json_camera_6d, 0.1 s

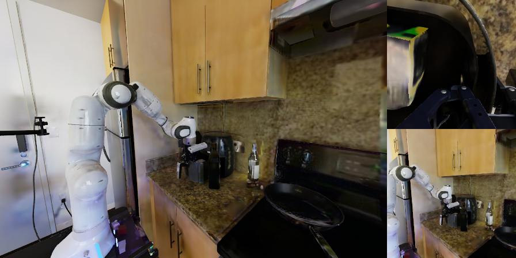R -24 255 956, 3 97 25, -80 17 -57, 32. Camera 528, -2 -99 -15
{"arm": {"position": [-0.024, 0.255, 0.956], "rotation": [0.592, 0.184, -0.784, -0.805, 0.174, -0.567], "gripper": 0.032}}

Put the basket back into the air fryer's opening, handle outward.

{"arm": {"position": [-0.021, 0.256, 0.946], "rotation": [0.604, 0.188, -0.775, -0.797, 0.165, -0.581], "gripper": 0.000}}
